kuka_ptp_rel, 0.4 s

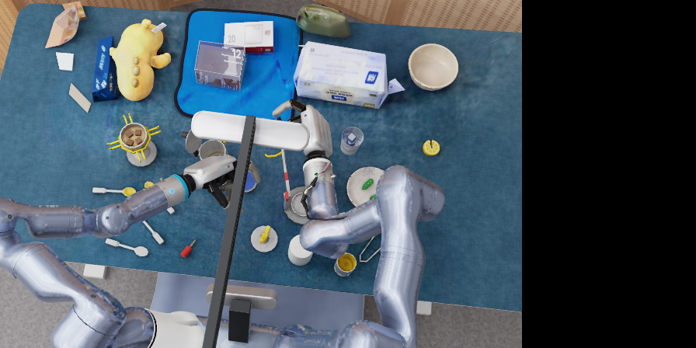R joints 85 -81 7 -112 -2 86 18, 467 -14 243, 24 96 -15, 97 -24 0, 27, tips -16 100 117, -32 126 137, -27 82 75, -44 82 67, -61 88 57. L joints -37 -74 -29 -114 42 23 15, 325 25 167, -35 -93 -8, 93 -34 -18, 71, tips 39 80 128, 56 145 137, 54 83 87, 90 89 99, 80 91 59. Camera -82 -48 1505, 32 3 -95, 11 -99 0

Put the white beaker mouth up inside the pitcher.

R: GRIP(32.8)
L: PTP_REL {A1 -10.04, A2 -4.50, A3 6.60, A4 -1.66, A5 -8.01, A6 8.98, A7 4.74}
L: GRIP(79.9)
